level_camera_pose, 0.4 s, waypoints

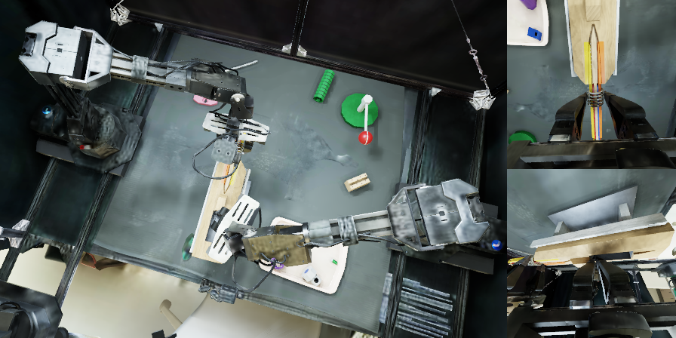R -86 796 89, -37 87 32, -52 9 -85, 0. L -46 812 264, -8 96 -28, -97 -1 25, 33. Camera 936, 0 97 25, 100 0 0
R479699272463587532448509415000 L489703316492596472403499525033

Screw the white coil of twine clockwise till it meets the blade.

L488703314492596472403499525026
